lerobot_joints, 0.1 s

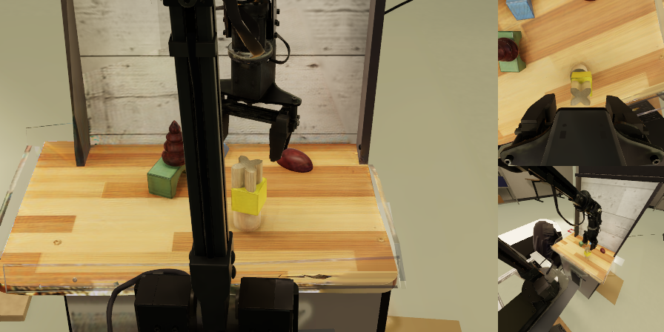R joints -5 -5 33 2 61 15, 252 -25 113, 1 0 -100, -38 -92 -1, 52. Camera -371 -15 522, 82 -1 -58, -2 -100 0
{"j1.pos": -4.9, "j2.pos": -4.8, "j3.pos": 33.1, "j4.pos": 2.2, "j5.pos": 61.2, "j6.pos": 15.3, "grip.pos": 100}

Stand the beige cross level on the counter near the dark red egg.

{"j1.pos": -4.8, "j2.pos": -4.2, "j3.pos": 33.7, "j4.pos": 2.2, "j5.pos": 60.4, "j6.pos": 15.4, "grip.pos": 100}
